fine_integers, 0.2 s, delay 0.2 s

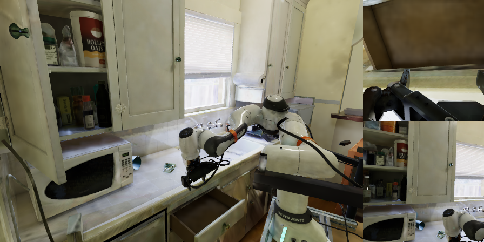R 427 5 55, -1 -31 -95, 47 84 -28, 88. Camera 1 806 632, 53 -81 -24, -84 -55 0
42693,504,5497,7298,29486,-4777,8809

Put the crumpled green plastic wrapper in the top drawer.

49834,-1844,6041,11139,28328,-3132,8800
